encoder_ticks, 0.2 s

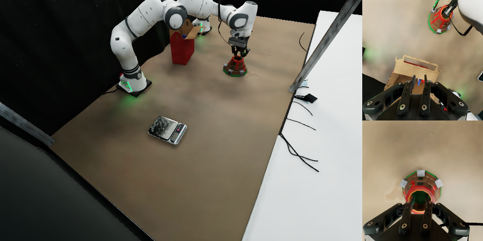R joints 46 59 1 -54 -1 113 144, 551 38 98, 0 -1 -100, -99 15 0, 37. L joints -48 -10 -18 -125 -8 122 -93, 202 36 333, -2 -15 -99, 52 -85 11, 31. Camera 811 -1087 771, -37 48 -80, 84 54 -6
2566,2721,2060,1431,2040,3338,3691,37,1503,1940,1842,631,1958,3432,989,31

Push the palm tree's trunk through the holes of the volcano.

2566,2721,2060,1431,2040,3338,3691,77,1525,1918,1867,584,1918,3479,1005,30
